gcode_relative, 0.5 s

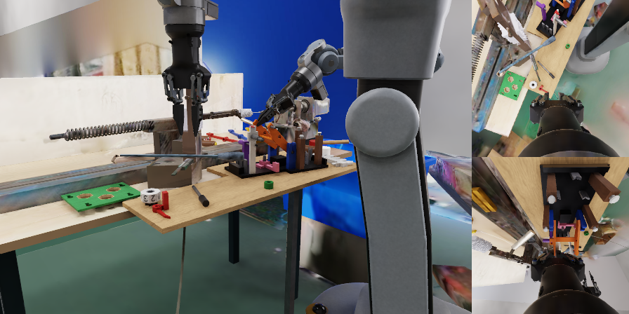R 343 -33 143, 45 66 -60, -82 57 0, 7. L 325 348 185, 0 0 -100, -100 0 0, 31. Camera -71 926 307, 44 -86 -25, -89 -45 0

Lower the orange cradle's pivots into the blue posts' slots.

T1 G91 G1 X10.5 Y11.9 Z-23.6 A-14.5 B10.1 C-1.8 S0.0
T2 G91 G1 X0.0 Y0.0 Z0.0 A0.0 B0.0 C0.0 S31.5
